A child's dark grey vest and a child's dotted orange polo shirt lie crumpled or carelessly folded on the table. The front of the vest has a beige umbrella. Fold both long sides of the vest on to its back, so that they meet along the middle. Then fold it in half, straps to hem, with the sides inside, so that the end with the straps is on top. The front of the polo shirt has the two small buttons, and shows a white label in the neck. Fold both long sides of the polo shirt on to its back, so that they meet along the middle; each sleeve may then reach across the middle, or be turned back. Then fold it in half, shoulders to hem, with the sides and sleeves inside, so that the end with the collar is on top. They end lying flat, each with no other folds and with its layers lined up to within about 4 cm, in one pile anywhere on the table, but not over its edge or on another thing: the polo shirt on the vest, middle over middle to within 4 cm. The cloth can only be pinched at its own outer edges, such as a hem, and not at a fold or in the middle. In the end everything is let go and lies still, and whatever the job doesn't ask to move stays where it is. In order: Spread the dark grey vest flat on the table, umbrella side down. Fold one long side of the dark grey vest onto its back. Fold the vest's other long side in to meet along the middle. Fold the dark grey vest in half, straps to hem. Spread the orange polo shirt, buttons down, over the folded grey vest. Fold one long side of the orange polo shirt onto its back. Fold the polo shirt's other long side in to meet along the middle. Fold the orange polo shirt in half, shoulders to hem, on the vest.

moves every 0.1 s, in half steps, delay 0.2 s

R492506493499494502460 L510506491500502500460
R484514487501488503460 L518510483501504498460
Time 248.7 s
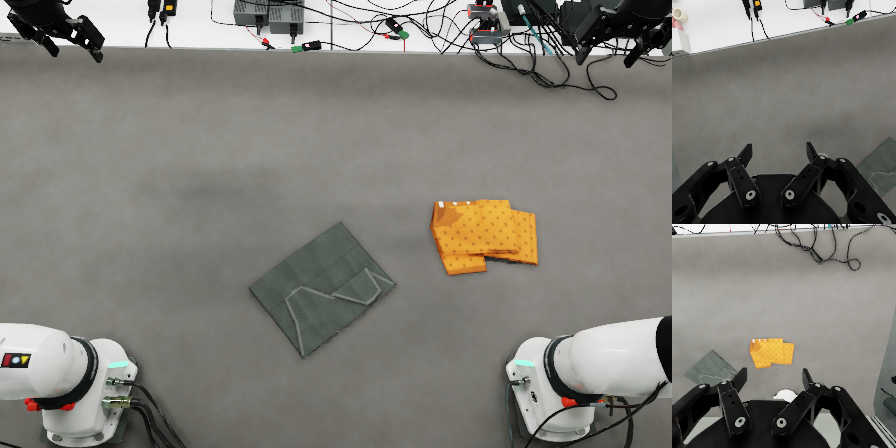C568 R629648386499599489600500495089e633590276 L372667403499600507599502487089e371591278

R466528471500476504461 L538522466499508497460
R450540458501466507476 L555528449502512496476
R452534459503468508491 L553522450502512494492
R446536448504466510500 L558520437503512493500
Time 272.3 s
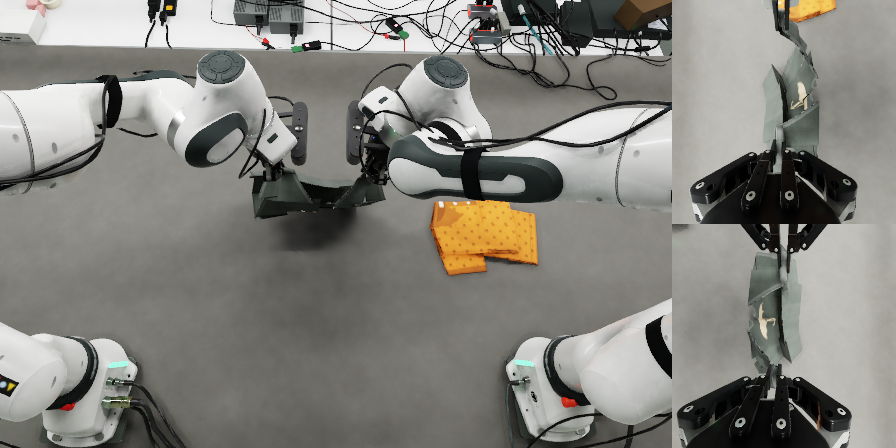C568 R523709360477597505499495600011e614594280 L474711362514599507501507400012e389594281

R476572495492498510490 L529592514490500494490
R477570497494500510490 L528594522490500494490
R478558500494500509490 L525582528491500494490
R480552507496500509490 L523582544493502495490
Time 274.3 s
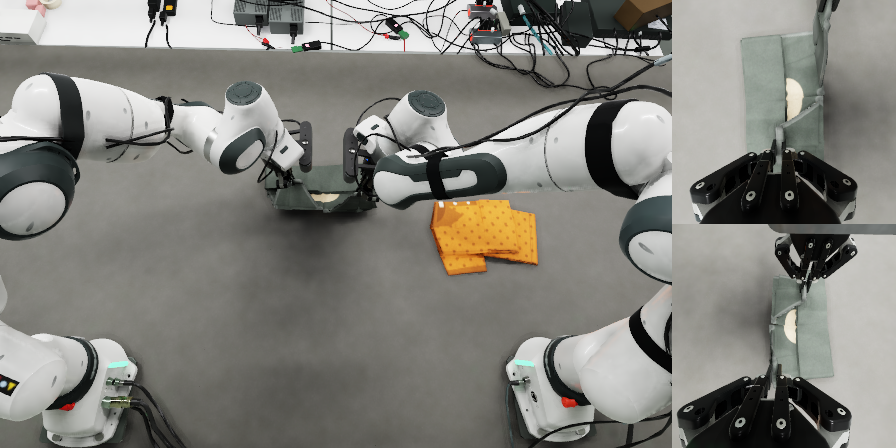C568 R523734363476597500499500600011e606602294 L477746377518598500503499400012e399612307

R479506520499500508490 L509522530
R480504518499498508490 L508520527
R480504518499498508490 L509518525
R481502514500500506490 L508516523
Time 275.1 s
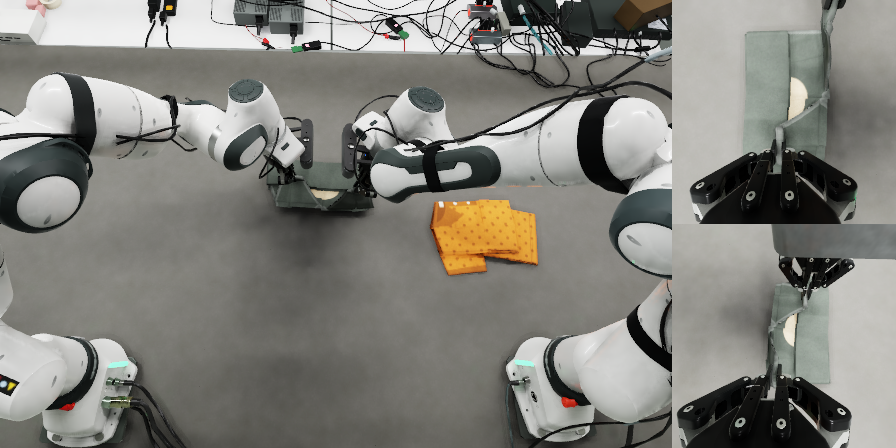C568 R520735366473596499499501600011e605603297 L478750382518598500501500400012e400616310

R502498496 L498492495
R505496498 L495494496
R505498498 L493494495
R505498498 L493494497
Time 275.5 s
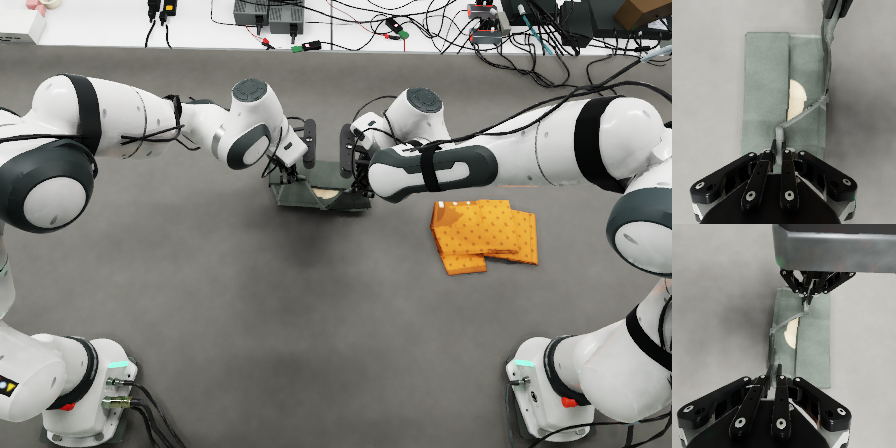C568 R520735366473596499499501600011e605604297 L479750382518598500501500400012e401617310

R503498497 L495494496
R503498497 L495494496
R503498497 L495494496
R503498497 L495494496
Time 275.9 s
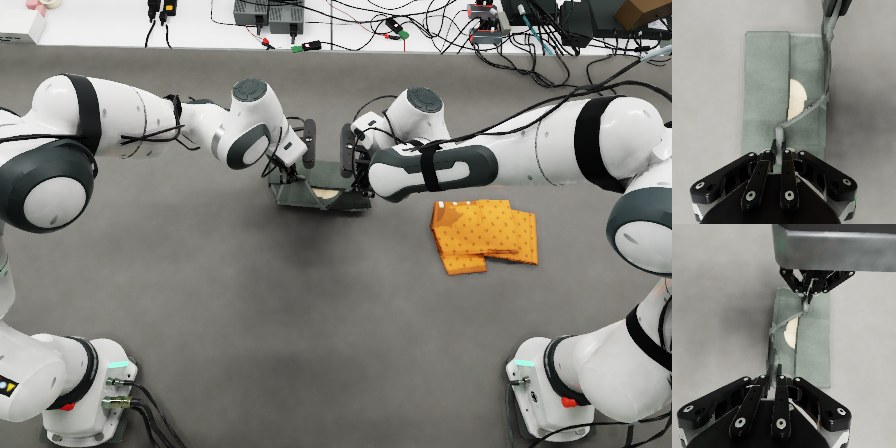C568 R520735366473596499499501600011e605604297 L478750382518598500501500400012e401617310

R503498497 L495494496
R503498497 L495496496
R503498497 L496498494
R503498497 L496500494
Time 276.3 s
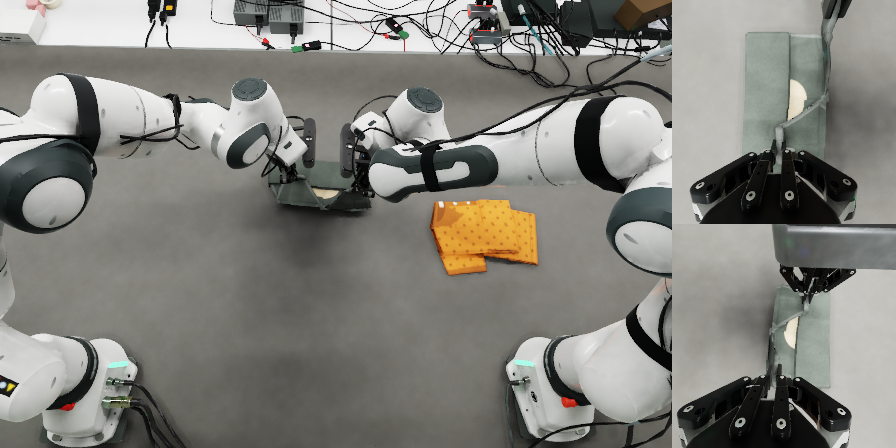C568 R520735366473596499499501600011e605604297 L478749382518598500501500400012e401617310

R503498497 L497502497
R503498497
R503498497
R503498497
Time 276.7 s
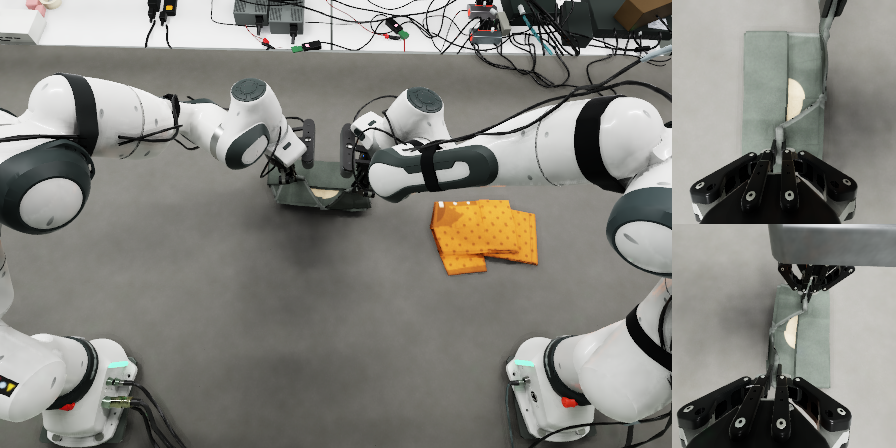C568 R520735366473596499499501600011e605604297 L478749381517598500500500400012e400616310

R503498497
hold
hold
hold
hold
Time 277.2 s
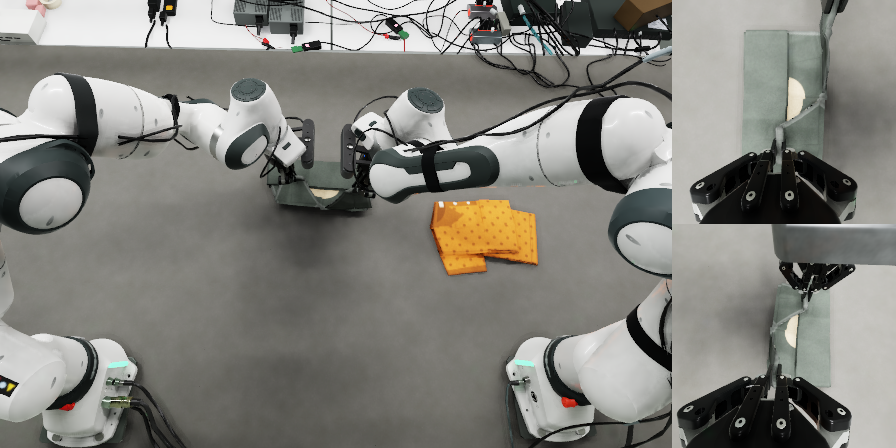C568 R520734365473596499499501600011e605603297 L477749381517599500501499400012e400616310

hold
R498492504 L504490506
R500484506 L504482510
R498466514 L505460524
R498450521 L505442536
R498442536 L504434554
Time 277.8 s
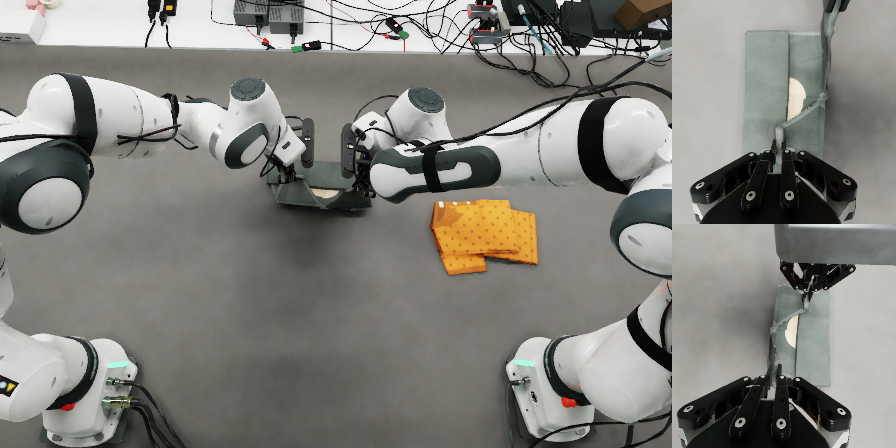C568 R520733366472596500499500600011e606603296 L477748382518598501501500400012e400616309

R499438549 L504432564
R500450569 L506446576
R500464584 L507460583
R501486598 L510484593496506500490
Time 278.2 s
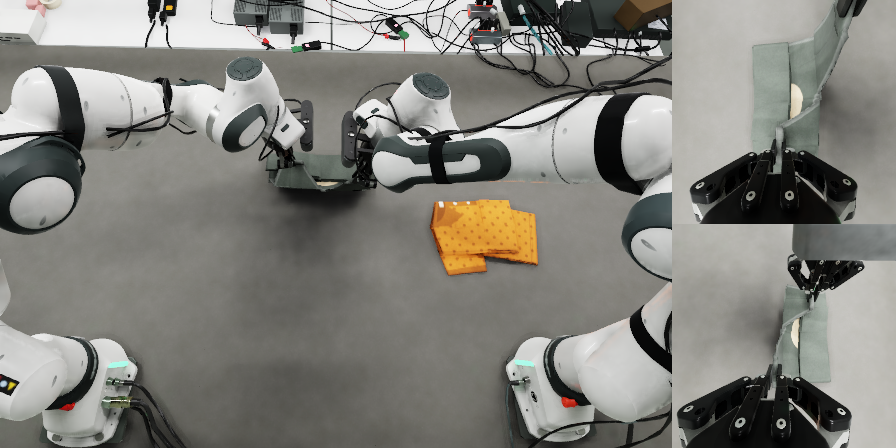C568 R520724370471596501500499600011e607602295 L477738391517598502504501400012e398615309

R499506608 L513508600496506500490
R496530611498496495490 L514534603496506500490
R493546607498496495490 L516550597496506500490
R493552592498496495490 L515554584498508499490
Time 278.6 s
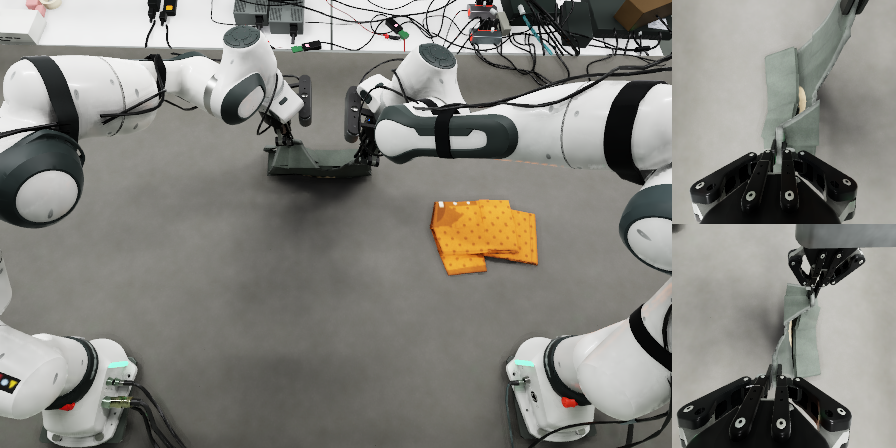C568 R520719381470595501501499600011e608604298 L476732402517598502504501400012e398619313

R494550579499496493490 L514552573498508499490
R494544567499496493490 L512546561499508502490
R496536557499496493490 L509538551499508502490
R499532551499496493490 L508532544499508502490
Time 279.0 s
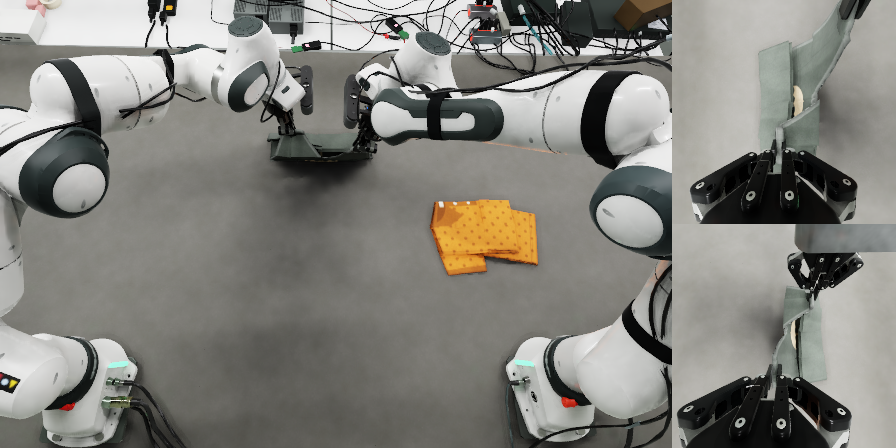C568 R520724391470595500501500600011e605609305 L477737411518598501504500400012e400627319

R501530546499496493490 L506530537499508502490
R503528540499496493490 L504528532498506504490
R504528538499496493490 L503528529498506504490
R506528537499496491490 L503530529498508504490
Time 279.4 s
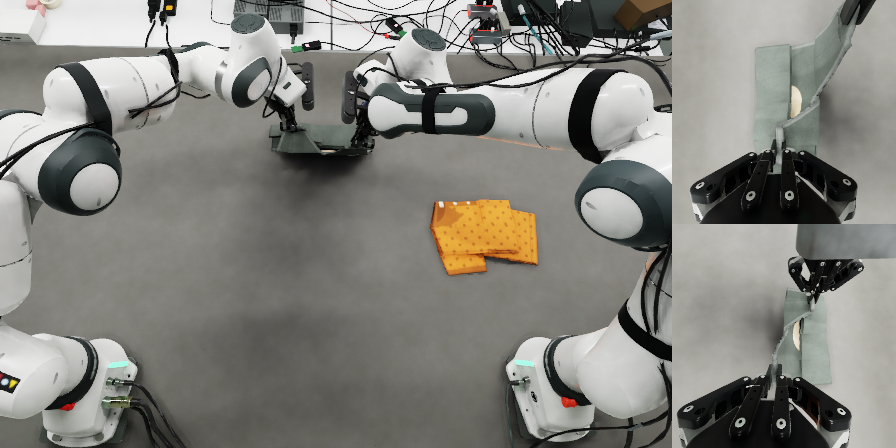C568 R519726395469595500501500600011e604612308 L477739416519598501504500400012e401632321

R506530539501496492490 L503530529500508504490
R505528535501496492490 L503530525500508504490
R505526530499496493490 L504528521501508503490
R505524526499496493490 L505524515500508504490
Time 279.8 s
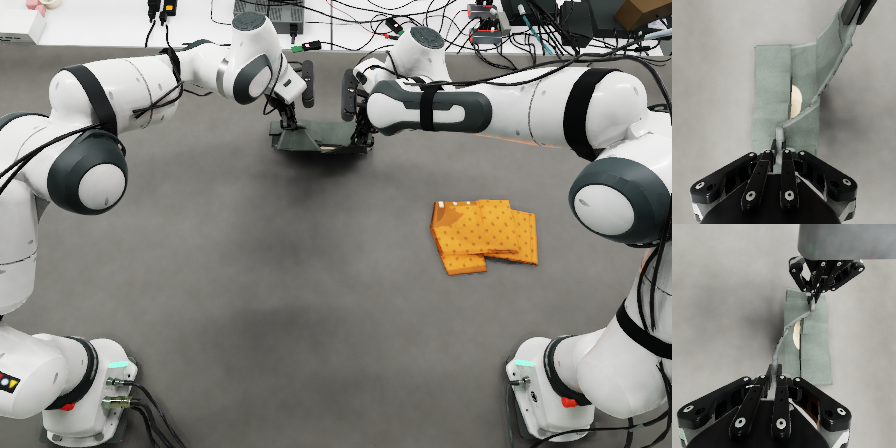C568 R519727397469595500501500600011e604614310 L477741418519598501504500400012e401635323

R505522524499496493490 L504520512500508504490
R506520522499496493490 L503520510500506504490
R506520522499496493490 L503520510498506504490
R504518521500496494490 L504516512501506503490
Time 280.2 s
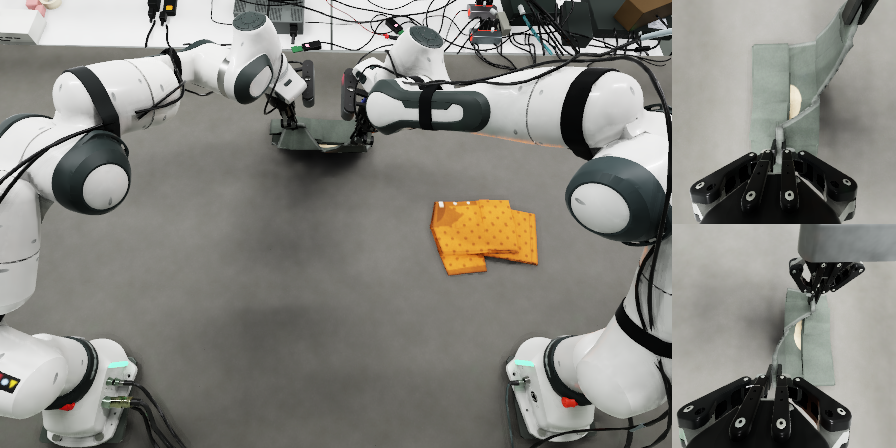C568 R519728398470595500500501600011e603615311 L477741419518598500503500400012e402637323

R501510520 L505508515
R497502514 L505500513
R495496507 L503492510
R497492501 L500490504
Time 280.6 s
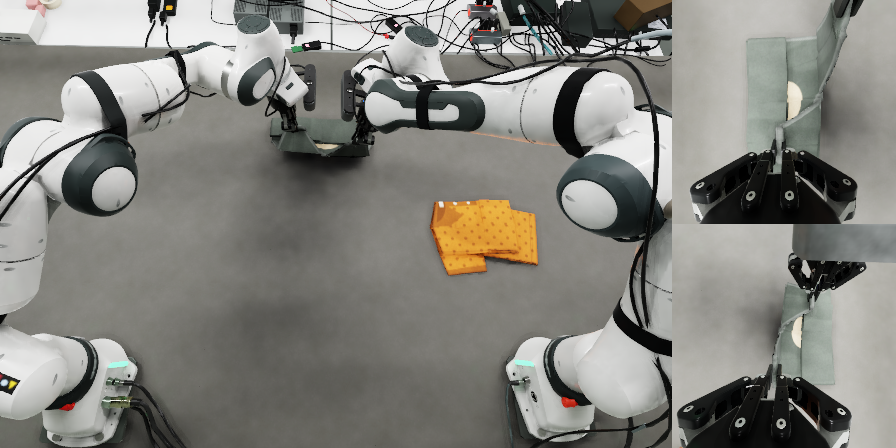C568 R520731400473596499498501600011e603618313 L478745419517599500501500400012e403640324

R500492496 L497490501
R500494494 L497496497
R501496492 L498498495
R501498492 L498498495
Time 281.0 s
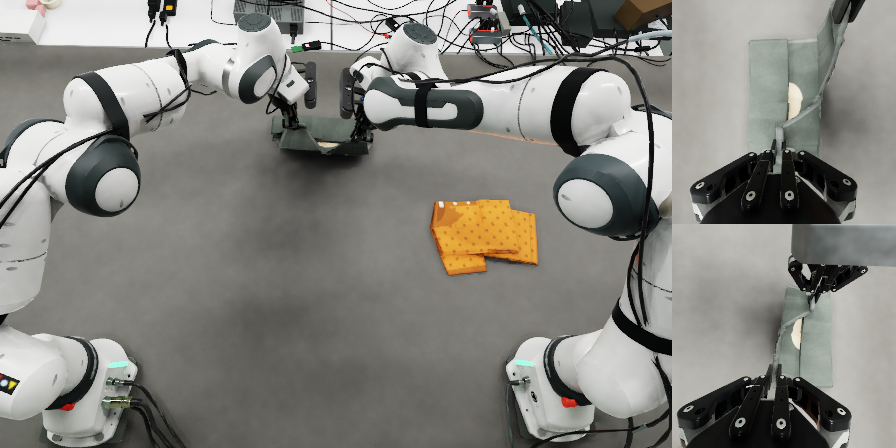C568 R519730401472596499498500600011e602618313 L478744421517599500501500400012e403641324

R503496493 L498498495
R502498494 L498498495
R504498495 L498498495
R504498495 L498500495
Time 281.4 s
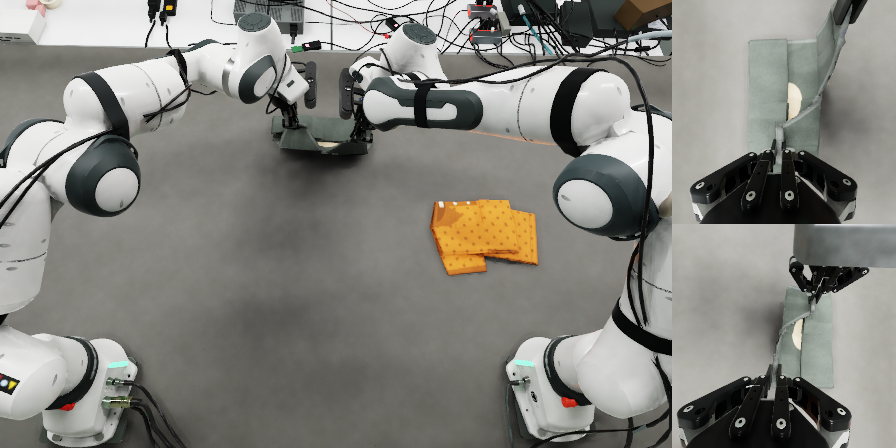C568 R519730401472596499498500600011e602618313 L478744421517599500501500400012e403641324

R506498496 L498498495
R506498496 L498498495
R504498495 L498498495
R504498495 L497498497
R503500497 L497496497
L498496499
hold
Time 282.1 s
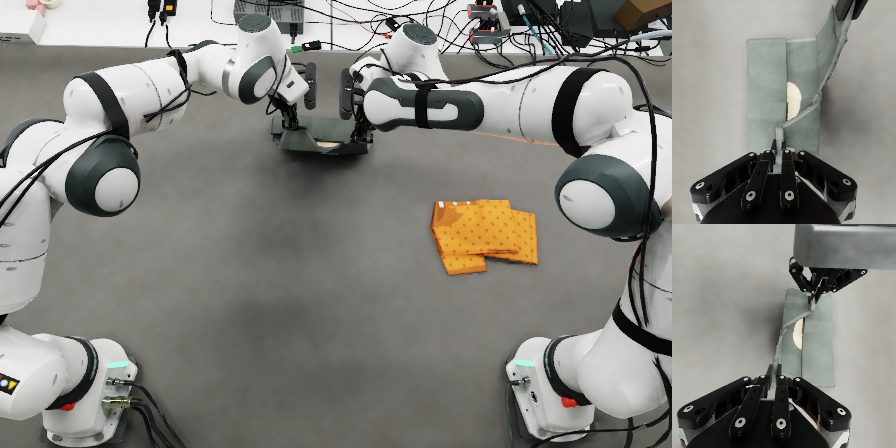C568 R519730400473596499499501600011e602618313 L478744420517599500501500400012e403640324

hold
R498500504
R498500504
R498500504
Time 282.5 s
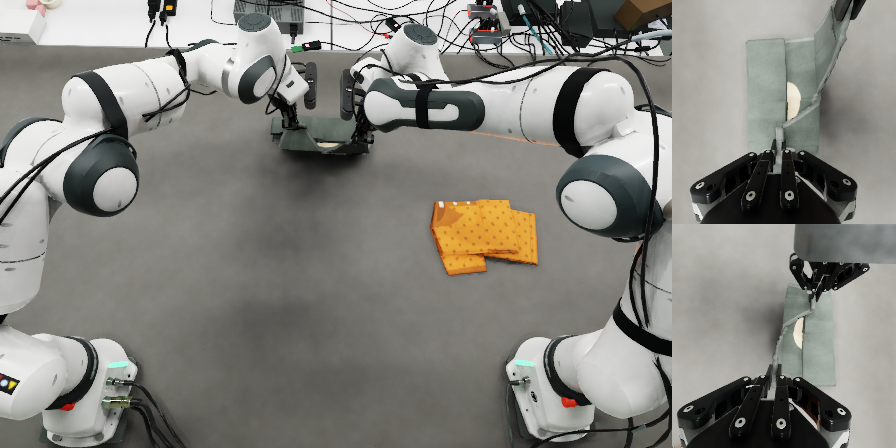C568 R520730400473596499499501600011e602617313 L478743420517599500500500400012e403640324

R498500504
R498500504
R497500503
R497500503
R497500503
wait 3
R499502487 L503502486498500499490
R498502473 L503504471496500498490
R501504444 L503508441492500499490
R503502419 L504508415487498499490
R506498412 L504504411486498498490
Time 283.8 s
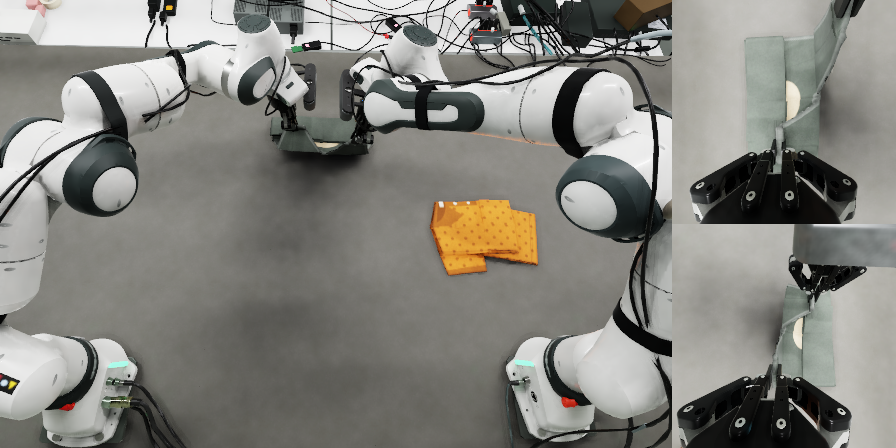C568 R519731399473596500498500600011e602616311 L477745418516599499500499400012e403638323

R508494402 L501500401484498496490
R510492396 L501500397484496496490
R509492398 L499500396484496496490
R509494393 L499502392484496496490
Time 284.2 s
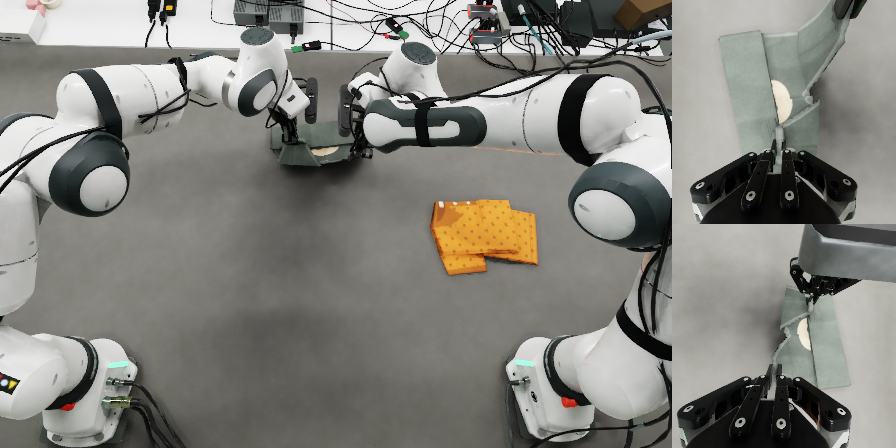C568 R519732388474596500498499600011e603612307 L478747406516599494499494400012e402633321

R509494393 L501502390484496496490
R508494402 L500502399484496496490
R508494402497504503490 L502506399484496496490
R505494407496504505490 L502508404484496496490
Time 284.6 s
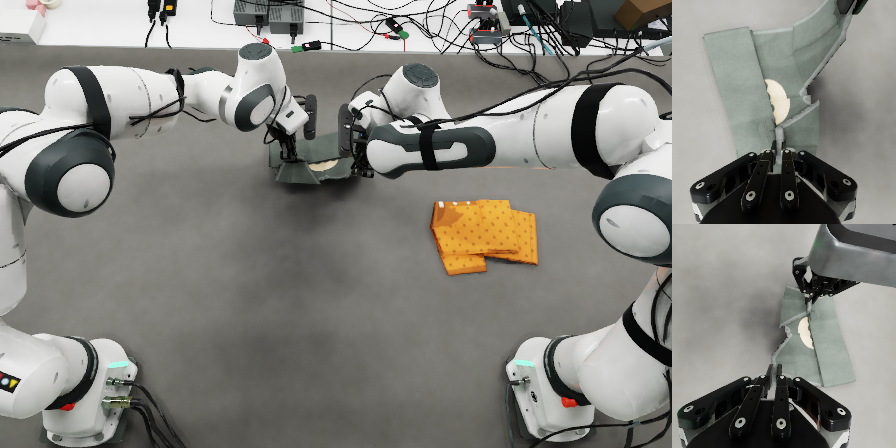C568 R519732374474597500497499600011e605606301 L478749392516598487499487401012e400627318

R504494426496504505490 L502504425488496497490
R503494441496504505490 L505504439491496496490
R502494453496504505490 L505502450493496497490
R499492465496504505490 L507496466493494495538
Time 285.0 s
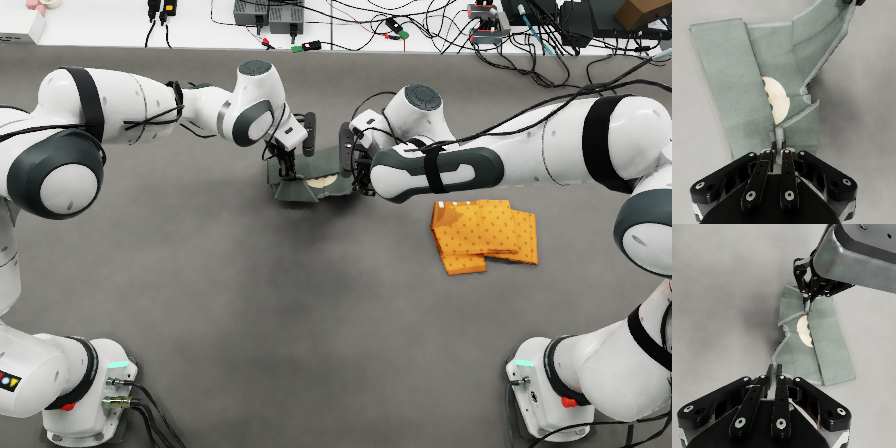C568 R520732364475597500497499600011e606603296 L477752381515597482499482402012e399624316

R497492475496504505490 L507492477495494496538
R495492481498504506490 L507484488495494496538
R495492485498504506490 L506478491497496497527
R495492485496504505490 L507468492497496497514
